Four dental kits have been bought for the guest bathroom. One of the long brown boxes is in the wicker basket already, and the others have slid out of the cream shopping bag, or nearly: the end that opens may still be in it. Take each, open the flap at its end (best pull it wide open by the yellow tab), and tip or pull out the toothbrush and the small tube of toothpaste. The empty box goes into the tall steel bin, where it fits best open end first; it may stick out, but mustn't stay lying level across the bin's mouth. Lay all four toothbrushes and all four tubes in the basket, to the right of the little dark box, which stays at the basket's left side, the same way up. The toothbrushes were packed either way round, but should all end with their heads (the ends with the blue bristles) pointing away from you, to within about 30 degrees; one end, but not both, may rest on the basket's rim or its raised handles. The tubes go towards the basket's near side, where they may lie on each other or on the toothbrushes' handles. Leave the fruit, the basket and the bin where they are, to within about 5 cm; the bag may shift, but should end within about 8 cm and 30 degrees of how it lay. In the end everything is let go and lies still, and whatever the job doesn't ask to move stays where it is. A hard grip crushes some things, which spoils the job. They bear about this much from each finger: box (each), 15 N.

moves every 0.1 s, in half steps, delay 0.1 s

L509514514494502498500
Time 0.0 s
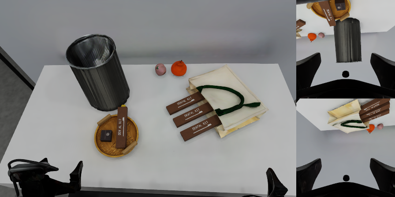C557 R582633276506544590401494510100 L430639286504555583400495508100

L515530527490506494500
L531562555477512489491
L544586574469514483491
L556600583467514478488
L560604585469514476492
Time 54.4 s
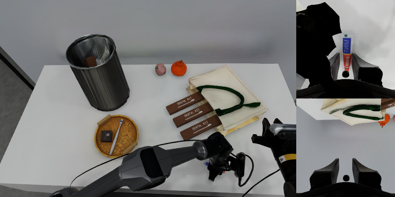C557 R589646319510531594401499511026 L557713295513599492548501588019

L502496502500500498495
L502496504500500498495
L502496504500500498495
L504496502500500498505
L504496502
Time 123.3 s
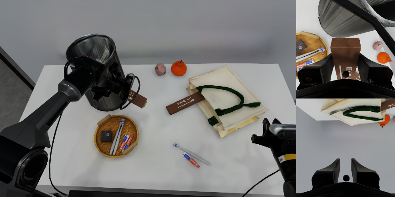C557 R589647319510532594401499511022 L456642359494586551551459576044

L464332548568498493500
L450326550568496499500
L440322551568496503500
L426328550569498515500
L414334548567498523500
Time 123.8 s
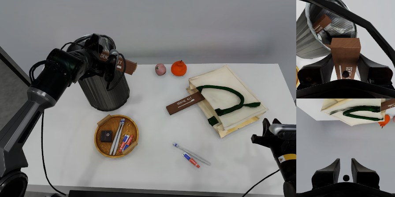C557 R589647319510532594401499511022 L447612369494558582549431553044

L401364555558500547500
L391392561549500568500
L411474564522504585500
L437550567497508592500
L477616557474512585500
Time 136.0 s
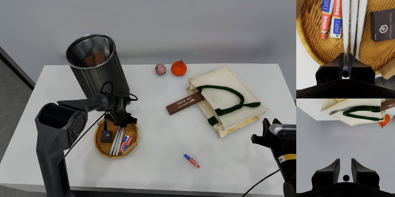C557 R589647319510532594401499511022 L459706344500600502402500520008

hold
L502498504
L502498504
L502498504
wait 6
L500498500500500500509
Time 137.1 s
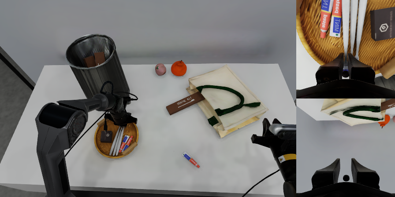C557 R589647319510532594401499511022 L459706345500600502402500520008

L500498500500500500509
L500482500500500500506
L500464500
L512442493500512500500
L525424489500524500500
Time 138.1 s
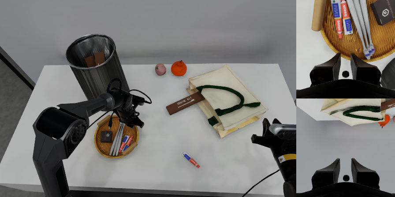C557 R589647319510532594401499511022 L471696339499600501419499558021

L605494443498598500500
L603496441496600502505
L601498437496600502500
L601496437498600502505
L601494435498598502500
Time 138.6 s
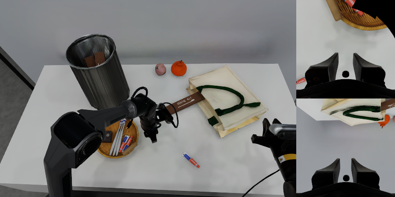C557 R589647319510532594401499511022 L492694329499600501476499597030

L599496433498598502505
L597498431498598500500
L593506433498596500505
L591512433498594502500
L571516446498576502500
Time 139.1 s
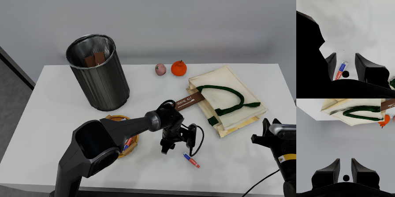C557 R589647319510532594401499511022 L513694317500600502544498590038

L552516455498558502500
L527512473496532502500
L511506483496514500500
L503502488
L502502490
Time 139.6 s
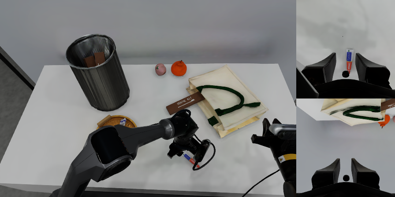C557 R589647319510532594401499511022 L521696311499600502569499572038

L500502490
L500502490
L500502492
L500502492
L498502494
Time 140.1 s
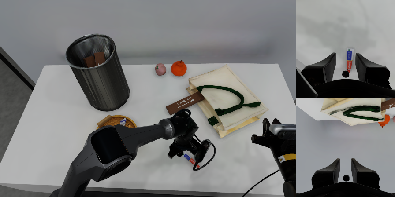C557 R589647319510532594401499511022 L521696311500600501569499572038

L498502494
L498502496
hold
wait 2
L512508493
L523518487
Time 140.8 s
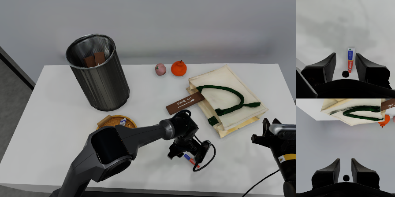C557 R589647319510532594401499511022 L521696310500600500570500572038

L549534474
L570546466
L569554473
L557558479
L536552494
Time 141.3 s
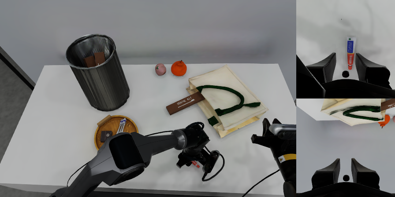C557 R589647319510532594401499511022 L529706303497600499571502570038

L524544503
L516524509504496496500
L516508509504498494500
L514500509504498494500
L514496509504498496500
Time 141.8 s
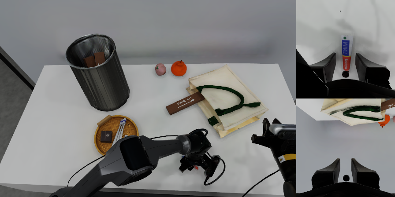C557 R589647319510532594401499511022 L531713302497600499570503571038

L512496507
L512496507
L510498507502500496471
L504500506502500498471
L500500504500500500485
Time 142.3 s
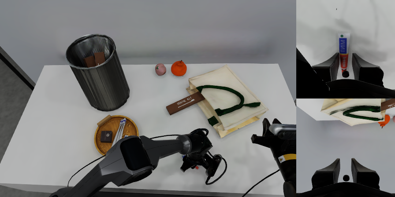C557 R589647319510532594401499511023 L533712303498600500570501572020

L500500504500500500495
L500500502500500500495
L498500502500500500495
L498500502500500500504
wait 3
L498482500
L498464500
L490430502500492500500
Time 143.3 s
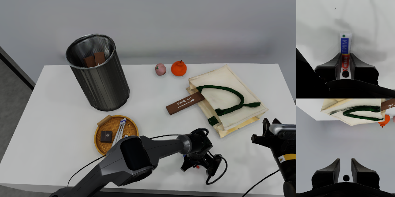C557 R589647319510532594401499511023 L533712303499600500570501572015

L482396505500484498500
L445396513500456500500
L407412523496430502500
L375452530494410504500
L363480533494402504500
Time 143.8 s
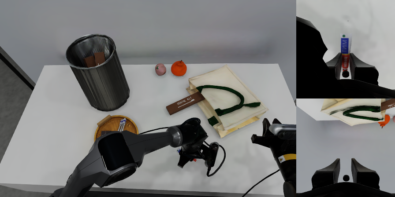C557 R589647319510532594401499511023 L525695305499600500550501587015

L361500533496400504500
L368506535498400502500
L368504535500400500500
L368500535500398500500
L367492533502398498500
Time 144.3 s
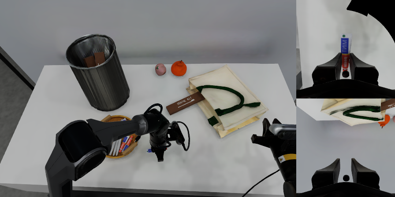C557 R589647319510532594401499511023 L495695312496600495481504598015

L365488531504400498500
L367486529506400500500
L367488527506400500500
L369502526506400500500
L369514524506402500500
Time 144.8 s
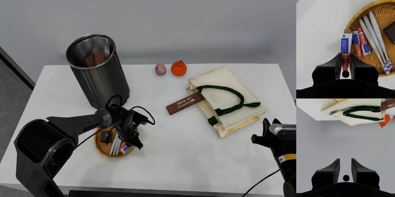C557 R589647319510532594401499511023 L467693319499600496421501561015

L399538519504424500500
L428556512504446500500
L464564506502472500500
L484566499500486500500
L494552496
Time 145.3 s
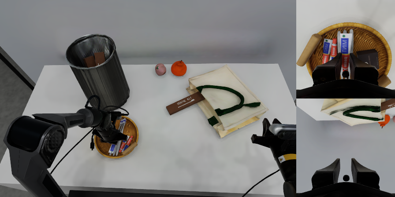C557 R589647319510532594401499511023 L450702323500600498402500521015

L498538496
L498522494
L498512492
L496506492
L496504490
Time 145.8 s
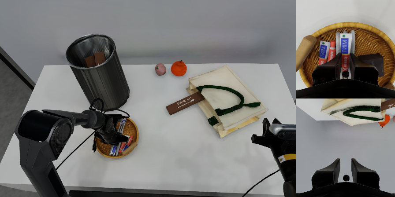C557 R589647319510532594401499511023 L450708324500600499402500521015

L496504490
L496504490
L498504494
L498502498
hold
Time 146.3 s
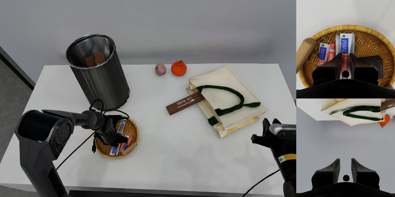C557 R589647319510532594401499511023 L450708323500600498402500520015

hold
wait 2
L500500498500500500514
L500500498500500500511
L500484500500500500505
L502468502
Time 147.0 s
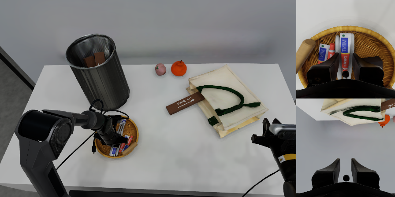C557 R589647319510532594401499511023 L450708322500600498402500520026

L508434508504504500500
L517404515506510498500
L550394542514526493507
L585394562519540487507
L616424578523550483511
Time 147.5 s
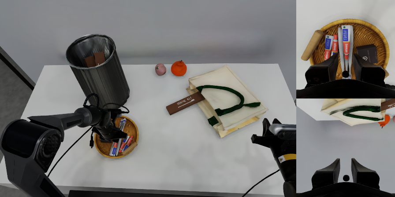C557 R589647319510532594401499511023 L453695326500600501404500527030

L630448586523556479508
L639474589523556477511
L639494589523556477508
L641496593527554477511
L643490597531554476508
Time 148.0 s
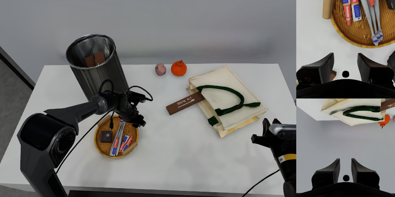C557 R589647319510532594401499511023 L477689343517598512420506560049

L645484595533554476511
L647482593535554476508
L638508581529552477510
L628532572523548479507
L593540550515536485505
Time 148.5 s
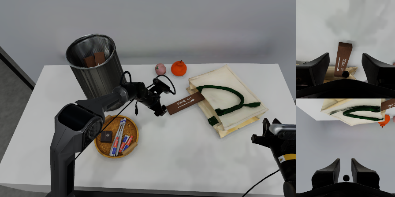C557 R589647319510532594401499511023 L504692361538590520448502586066

L566538531509524490500
L541514514506514492500
L528494509506508494500
L520484505504504494500
L518480505504502496500
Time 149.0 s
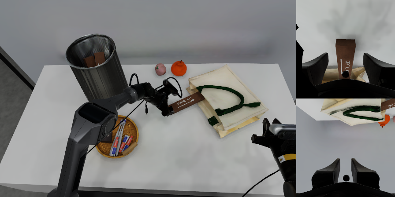C557 R589647319510532594401499511023 L512701366544588518460501592069

L518480505504502496500
L516482505504502496500
L514486503
L510490500
L506494500
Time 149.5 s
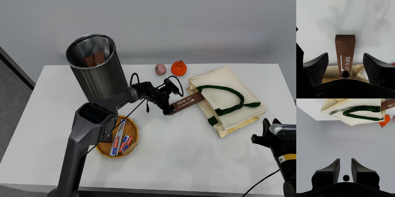C557 R589647319510532594401499511023 L514700366546587519460501592069

L502496500
hold
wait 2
L506510502
L514522505
L524544509
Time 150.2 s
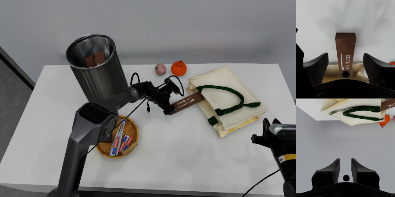C557 R589647319510532594401499511023 L515699367546587520461500592069

L531564511
L529564511
L525554511
L512532509
L504516508
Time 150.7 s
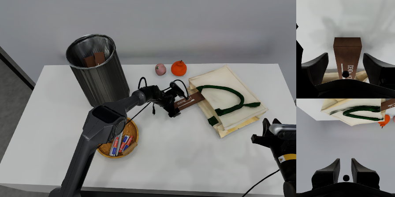C557 R589647319510532594401499511023 L521709368546587518462501593069

L498508506
L498506506
L496508504
L496508504
L496508502500498502472
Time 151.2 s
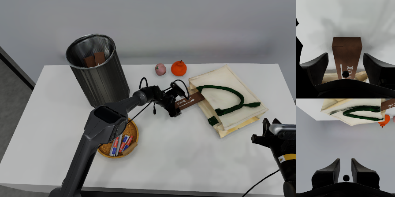C557 R589647319510532594401499511023 L521710369547586519461501592069

L498506500500500500472
L498504500500500500486
hold
hold
hold
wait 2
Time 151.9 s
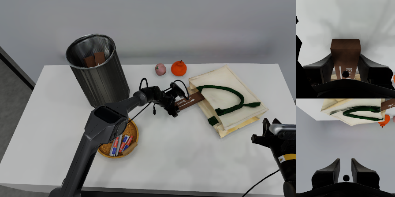C557 R589647319510532594401499511023 L521711369546587519461500592044

hold
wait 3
L494494496
L488488495
L459474482
L435462473
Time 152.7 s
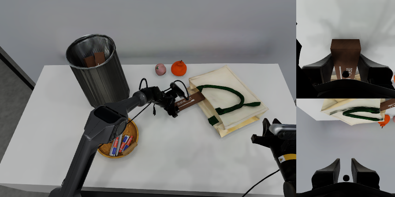C557 R589647319510532594401499511023 L520710368546587518461501592044

R478508507497496516500 L420440468
R457516514493492530500 L421420472
R415528528487488557500 L434390459504498496500
R382538538480484577500 L445370447500498494500
R362544541474486591500 L446372423490494493500
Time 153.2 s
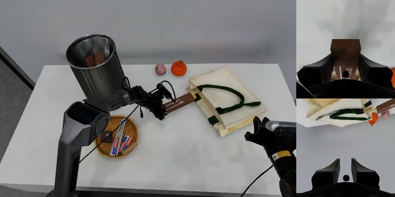C557 R580649322498536593402479506023 L505698360546587518461502592044

R352540539473490597500 L443382403480490491500
R346532538473492597500 L432412379467486490500
R344528538471494598500 L425434370461482488500
R346524538471496596500 L425448368463478486500
R345522534471494594500 L429452369467476484500
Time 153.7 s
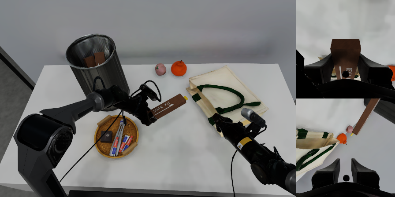C557 R549659330465543583436424512023 L492677339550586509453518587044

R377516526476494575500 L447458398475480485500
R407510517483496557500 L462464426481486487500
R448506509491496530500 L482474459490492491500
R476502503497498514500 L493484476494496494500
R490502500 L499490488
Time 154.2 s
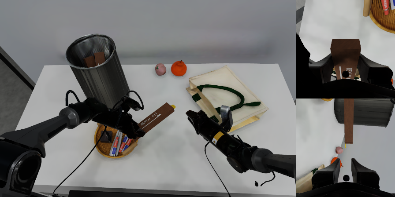C557 R528663335447535577474406524023 L482671323556583504446533577044

R496502500 L500492490
R496502500 L500492492
L500492492
L500494494
L500496494
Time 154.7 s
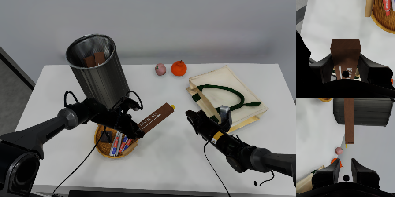C557 R528663335446534577475406524023 L482670322557582503446534577044

hold
hold
hold
hold
R489504511
R479508519
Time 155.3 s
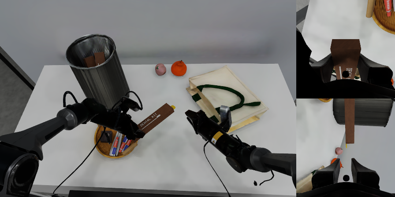C557 R527663335446534577475406524023 L482670322557582503446535576044

R466514534500498498500
R458520546
R463524552
R468526550
R478524541
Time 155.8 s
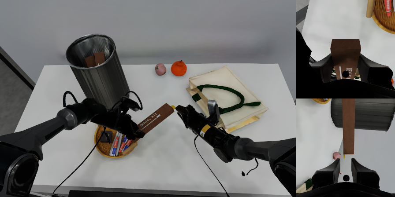C557 R518666343444533576474406522023 L482670322557582503446535576044

R486520533
R495514518
R500510508
R504508502
R506508502
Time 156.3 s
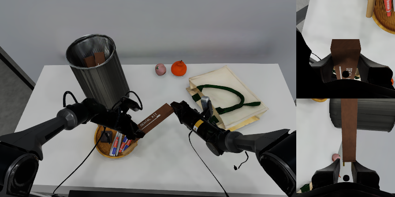C557 R515668348444533576475406522023 L482670322557582503446535576044

R508508502498504496483
R508508502498504496483
R506506502498502496495
R504502500
R504500502506496490500
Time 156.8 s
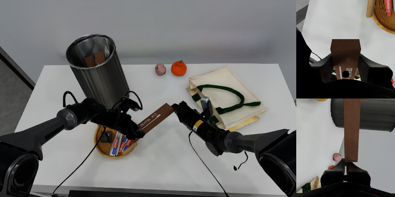C557 R515669348445534576473406523003 L482670322557582503446535576044

R506496504513492479500
R506490508528484459500
R509484512541476444500
R507480512549472434500
R504478510551470429500
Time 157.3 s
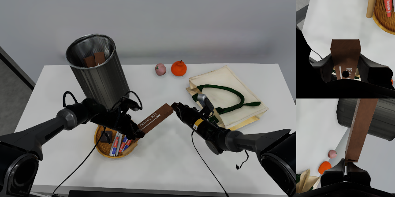C557 R516668349445535576451413505003 L482670322557582503445535576044

R502476508551470429500
R500476508551468429500
R496474506550468427500
R494474504550468427500
R492476500552468427500
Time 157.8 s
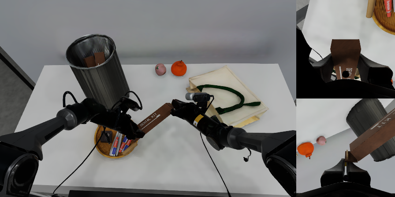C557 R515663351446536576420451466003 L482670322557582503445535576044

R490476498553468429500
R488478497553468429500
R486478495551468429500
R484482493551468429500
R482484491551470429500
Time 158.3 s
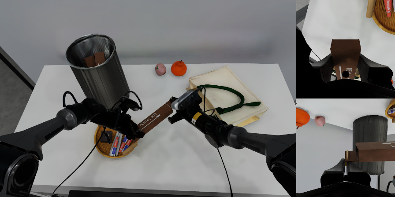C557 R513660351445536576422510439003 L482670322557582503445535576044

R481486489551470431500
R483488489551470431500
R483492487549470432500
R483494487547472434500
R487496489537478448500
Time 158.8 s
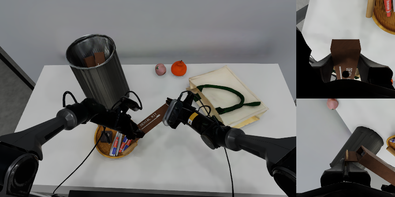C557 R509658349446536576456565438003 L482670322557582503445535576044

R492498490526484461500
R494498494513490479500
R498498496506496492500
R498496496
R498496496
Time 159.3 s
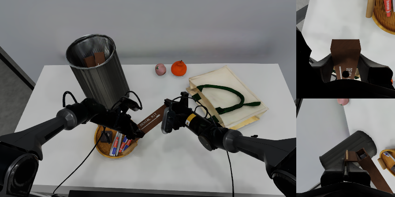C557 R507658347446536576478581446003 L482670322557582503445535576044

R500496496
R500496498
hold
R500498498
hold
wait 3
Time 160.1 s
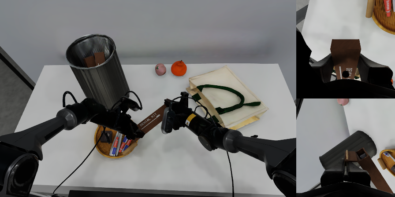C557 R507658347446537576478581445003 L482670322557582503445535576044

R500498498500500500514
R498498498500500500514
R509494486500500500507
R521490473
R546480452498504504500
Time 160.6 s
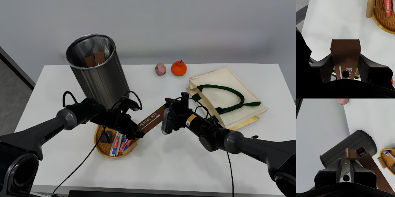C557 R508657346446536576477581446016 L482670322557582503446535576044

R563474439496506506500
R604472447485524525500 L500510502504510502500
R636474461476542543500 L500518504508518504500
R655480468473554555500 L502534508514536509500
R661484470473558559500 L503548512521548511500
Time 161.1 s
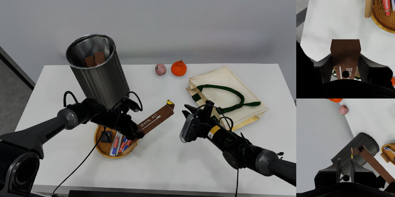C557 R527651335452535581457571444016 L482671322556583502449533580044

R661484470477562561506 L503556512523558513500
R663486470479564563506 L503560512525562513500
R660494464485566563505 L503560512527564515500
R660498460487568561500 L503560512527564515500
R654500458491568559500 L503560514527562515500
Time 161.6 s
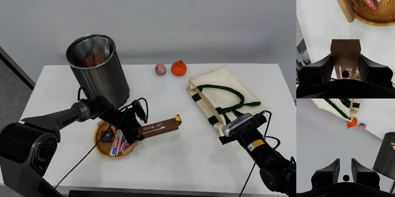C557 R562647327479531593411533469024 L482682324548587494483516597044

R652502456495570556500 L503560516525562515500
R618506464496556542500 L505554522523560515500
R587508472497542530500 L507548526521558515500
R547506486499522514500 L512534535517552517500
R522504493498510506500 L516526539513550519500
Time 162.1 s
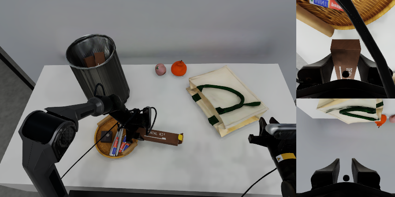C557 R588647320508531595400500509024 L483692328536593490524501597044

R508504498 L518512535511542523500
R504504500 L519504529509536526500
R504504500 L517490513512524533500
R502504500 L516478503516516537500
L514472495518510539500
